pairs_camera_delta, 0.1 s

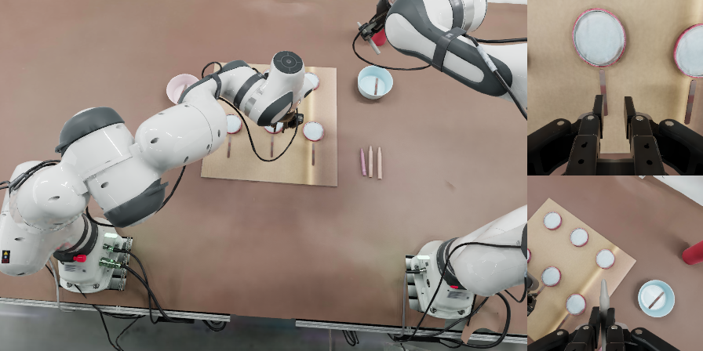R 268 -361 991, -17 8 98, 81 -55 19, 10. L 50 -147 1218, -2 32 95, 100 9 -1, 21. Camera 1206, 1 -32 -95

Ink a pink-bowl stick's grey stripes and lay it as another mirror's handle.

R: position x=+0 y=+0 z=+0 grip=-10 | L: position x=-31 y=-23 z=+0 rotation rx=+0.4 ry=+1.5 rz=+1.1 grip=-1
